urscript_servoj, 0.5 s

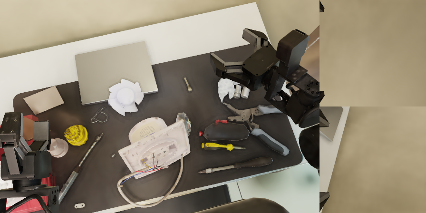R joints 22 -19 -9 -135 -23 36 21, 422 -198 169, 83 48 -29, 47 -88 -11, 95. L joints 51 8 4 -149 97 4 -2, 326 211 262, 98 -15 8, -8 2 100, 107. Camera 153 7 789, 24 -5 -97, -20 -98 0
servoj([0.3867, -0.3347, -0.1499, -2.3549, -0.3985, 0.6276, 0.3582]) # right
rq_move(27) # right
servoj([0.8954, 0.1395, 0.0641, -2.5950, 1.6898, 0.0630, -0.0326]) # left
rq_move(0) # left

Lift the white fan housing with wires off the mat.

servoj([0.3965, -0.5031, -0.2120, -2.2432, -0.5240, 0.5593, 0.7177]) # right
rq_move(62) # right
